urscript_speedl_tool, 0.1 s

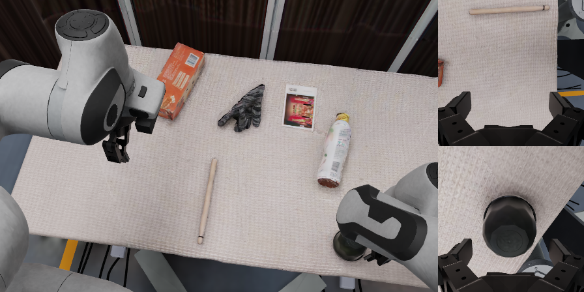R 324 971 228, -16 98 -7, 36 -1 -93, 85. L -178 756 381, 1 100 -2, -21 -1 -98, 85. Camera 1059, 0 90 43, 100 0 0

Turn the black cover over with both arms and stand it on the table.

speedl(in_tool([0.018, 0.003, 0.100, 0.00, 0.00, 0.00]), a=5) # right
rq_move(0) # right
speedl(in_tool([0.000, 0.000, 0.000, 0.00, 0.00, 0.00]), a=5) # left
rq_move(0) # left
